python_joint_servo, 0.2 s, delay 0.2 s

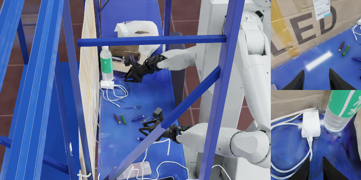R joints 19 -12 15 117 -29 -39 -42, 461 -205 63, 73 -22 -64, -23 -97 6, 19. L joints 5 79 -61 -124 42 -16 -24, 400 225 146, 82 -50 -29, -55 -82 -14, 37. Camera 503 1522 1564, -4 -74 -68, -100 5 0
right.servo_j([0.340, -0.217, 0.258, 2.034, -0.507, -0.679, -0.739])
right.gripper.move(0.019)
left.servo_j([0.086, 1.376, -1.063, -2.156, 0.724, -0.281, -0.424])
left.gripper.move(0.037)

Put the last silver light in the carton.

right.servo_j([0.328, -0.194, 0.256, 2.009, -0.474, -0.694, -0.721])
left.gripper.move(0.038)
